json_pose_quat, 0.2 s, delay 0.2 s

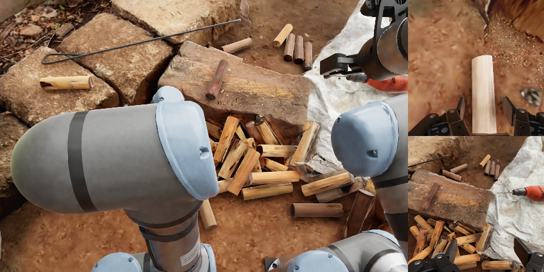R 377 -271 422, 47 0 -88, -1 -100 -1, 87. L 395 246 8, -6 44 -90, 100 1 -6, 62. Camera -35 36 903, 48 -1 -88, -1 -100 1
{"right": {"position": [0.377, -0.271, 0.422], "rotation": [0.003, -0.971, 0.008, -0.241], "gripper": 0.087}, "left": {"position": [0.395, 0.246, 0.008], "rotation": [0.181, -0.689, -0.688, -0.137], "gripper": 0.062}}

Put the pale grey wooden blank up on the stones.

{"left": {"position": [0.395, 0.245, 0.009], "gripper": 0.023}}
